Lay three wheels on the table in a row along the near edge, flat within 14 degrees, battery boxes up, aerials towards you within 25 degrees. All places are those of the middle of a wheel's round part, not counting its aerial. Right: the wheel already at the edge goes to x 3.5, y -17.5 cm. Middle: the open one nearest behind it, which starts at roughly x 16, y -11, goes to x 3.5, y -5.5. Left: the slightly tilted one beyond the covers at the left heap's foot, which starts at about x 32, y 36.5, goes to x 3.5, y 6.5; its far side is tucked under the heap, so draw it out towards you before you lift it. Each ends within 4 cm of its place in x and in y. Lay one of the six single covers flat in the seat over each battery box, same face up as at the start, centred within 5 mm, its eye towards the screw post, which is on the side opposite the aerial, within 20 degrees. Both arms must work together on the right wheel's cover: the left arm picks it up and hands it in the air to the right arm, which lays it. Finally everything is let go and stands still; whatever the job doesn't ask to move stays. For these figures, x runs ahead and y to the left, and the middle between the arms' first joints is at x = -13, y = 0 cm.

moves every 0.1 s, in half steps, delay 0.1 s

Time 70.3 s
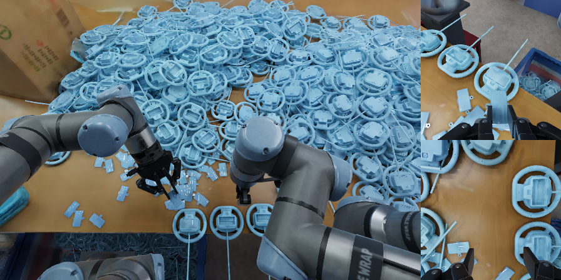C564 R521666293500600500501500400067 L473669287536578449421496439023

L592538542515432510490
L596530540512430503490
L599522535510428499490
L601512528509430494490
L601502521505432489490
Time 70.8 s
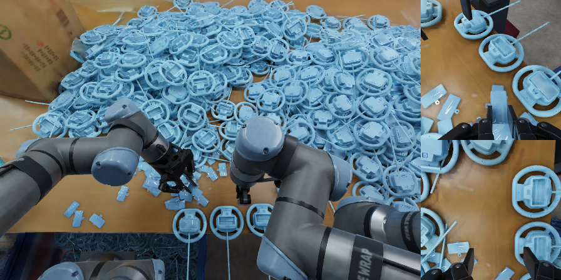C564 R521666293500600500501500400067 L487675294546583470447498415023

L598492515503434485490
L595482508500438481490
L589476499497444479490
L582470492495450478490
L574468486494456477490
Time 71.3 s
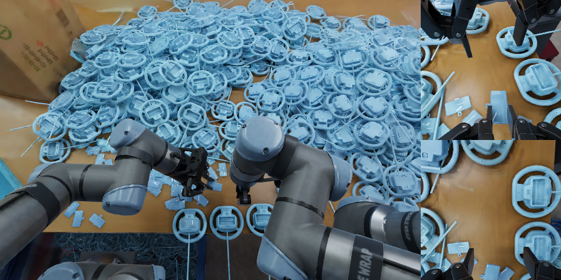C564 R521666293500600500501500400067 L502673296559580489479503402023

L564468483493464478490
L555470481493470481490
L543474483494476484490
L532482485496484488490
L519488489498490492490
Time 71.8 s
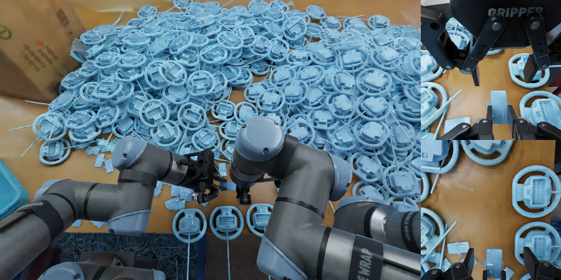C564 R521666293500600500501500400067 L511669294569573499498501400023

L512494493499494494490
L505498496
hold
hold
hold
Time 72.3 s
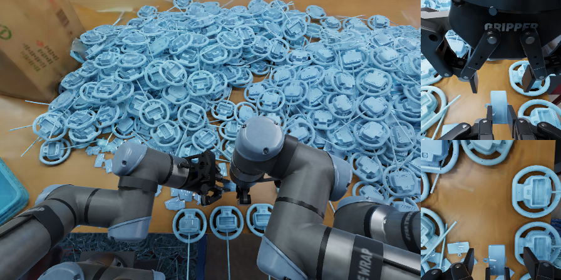C564 R521666293500600500501500400067 L513668293571571501501500400023

hold
hold
hold
R500502500500500500467
R500506500500500500467
R498508499500500500467
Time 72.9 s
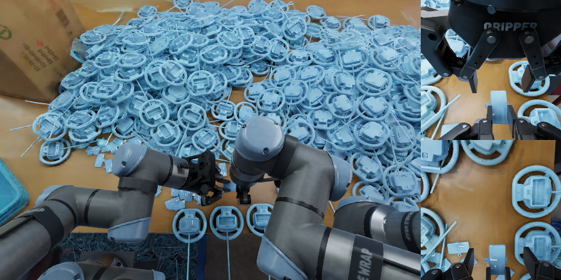C564 R521666293500600500501500400067 L513668293571571501501500400023

R498510499
R497510501500500500480
R497510501500500500495
R497510501
R498510499
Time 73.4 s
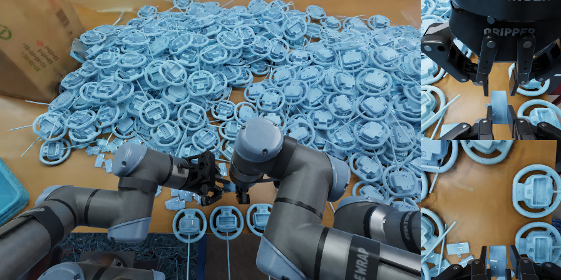C564 R520667293500600500501500400034 L513668293571571501501500400023

R500510500
R500508500
R500508500
R498508499
R497508501
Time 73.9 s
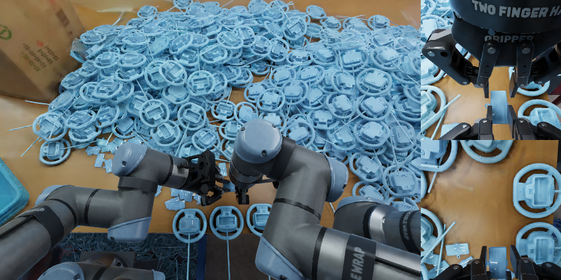C564 R520668293500600500501500400034 L513668293571571501501500400023

R497510501498502499500
R497508501
R500506500
hold
hold
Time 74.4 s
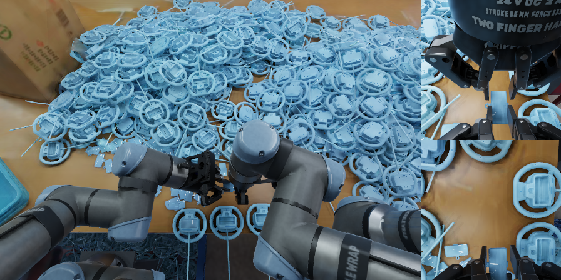C564 R520669293500600500501500400034 L513668293571571501501500400023

hold
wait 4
R498500499499500502466
R498500499499498502466
R498500499500498500466
hold
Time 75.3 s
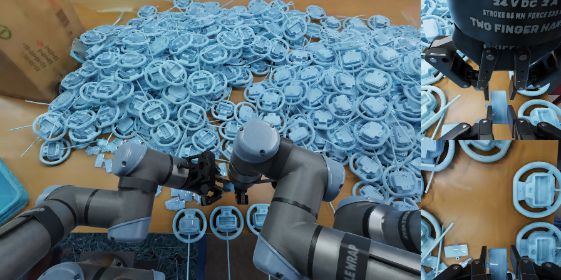C564 R520670293500600500500500400029 L513668293571571501501500400023

R500500500500500500477
R500500500500500500477
R500500500500500500477
hold
L500500500500500500514
L500500500500500500513
L500500500500500500513
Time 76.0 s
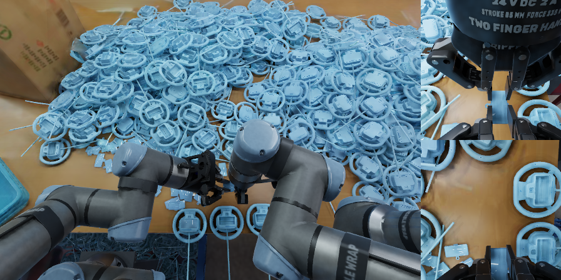C564 R520670294500600500501500400023 L513668293571571501501500400023

L500500500500500500513
L484482499500500500507
L467466500
L432442494499504504500
L402422488500508507500
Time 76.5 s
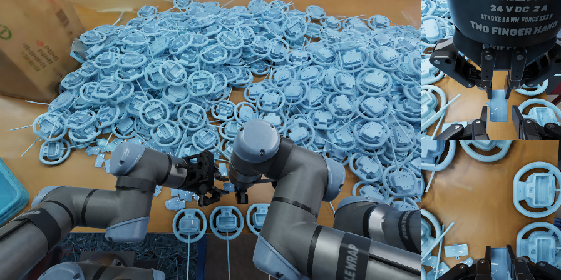C564 R520670294500600500501500400023 L511666293571571501501500400036

L393420484501512510500
L393424480499514512500
L421444481499510509500
L448462485499508504500
L471478490
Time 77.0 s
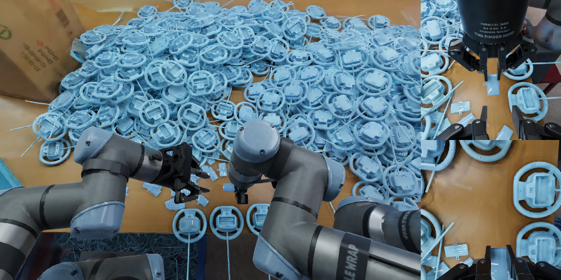C564 R520670294500600500501500400023 L497656292567574497496500400036

L486488496
L494494498
hold
hold
hold
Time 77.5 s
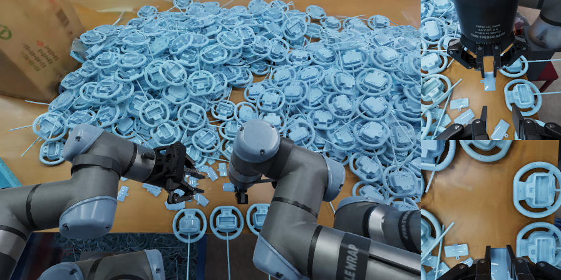C564 R520670294500600500501500400023 L495654291567574496494500400036

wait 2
R509502487
R532506459
R567516424
R598532395
R619552385
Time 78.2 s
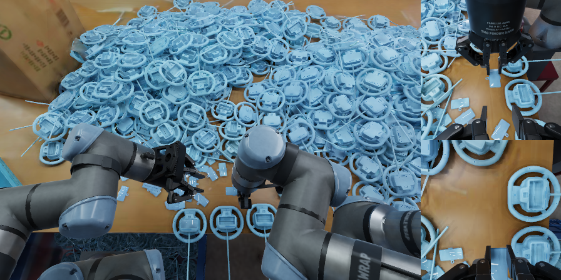C564 R523670289500600500501500400023 L494653291567574496494500400036

R619566392
R601564416
R570550445
R543532468
R523518484
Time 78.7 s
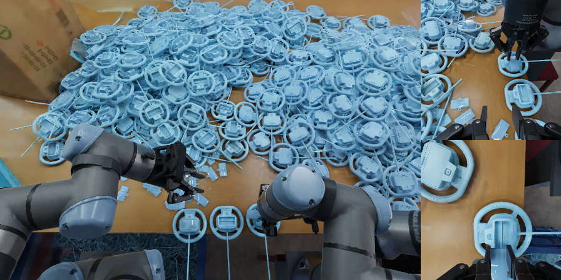C564 R539678275500600500501500400023 L495653291567574496494500400036

R512508493
R505504496
R503502499
hold
hold
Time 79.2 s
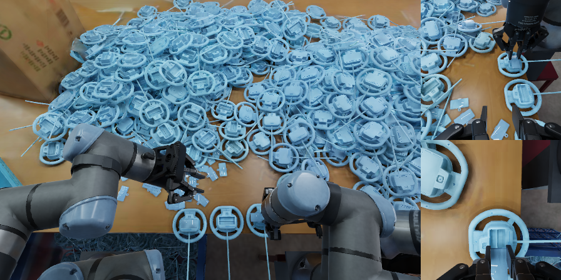C564 R541679273500600500501500400023 L495654291567574496494500400036

hold
L493502503501500503500
L479510510504500505500
L456522519508502510500
L427536531512504515500
L397552540516506520500
L368564544518510524500
L340574543519512529500
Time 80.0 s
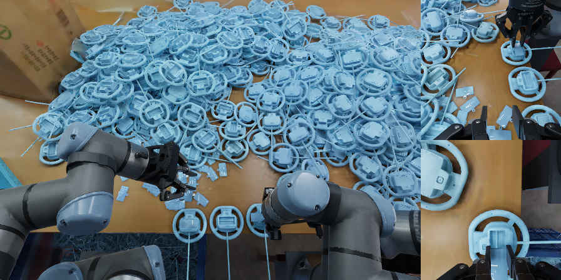C564 R541680273500600500501500400023 L487657294563578499493504400036

L317582535520516532500
L298586520516520534500
L284586504513524535500
L279584483508526534500
L279580462504530534500
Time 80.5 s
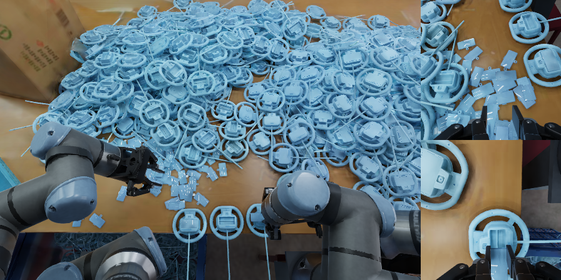C564 R541679274500600500501500400023 L459669299549587502483512402036

L285576442499530531500
L297568423495532526500
L314560411491532521500
L335552401490532515500
L356544398489530509500
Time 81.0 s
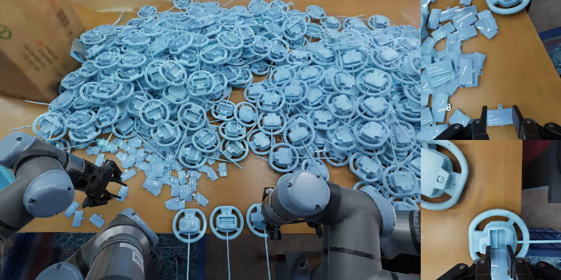C564 R541679274500600500501500400023 L428680291535594495466508406036

L380536399488526507500
L403528407489524502500
L426520423490518501500
L449514443493514500500
L468508462496508499500
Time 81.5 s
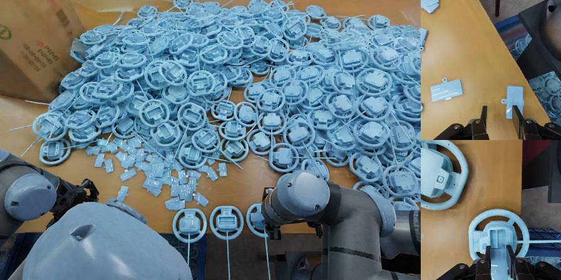C564 R541679274500600500501500400023 L410686277530594486454502411036

L481506478
L491502489
L494502494
hold
hold
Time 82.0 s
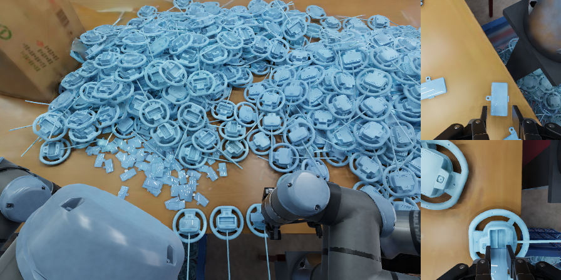C564 R541679274500600500501500400023 L407686273530594484451500413036

hold
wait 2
R506502499 L503502499500502500492
R508504498 L506504499500504500492
R513506499 L506506499500506500492
R513506499 L506506499500506500490
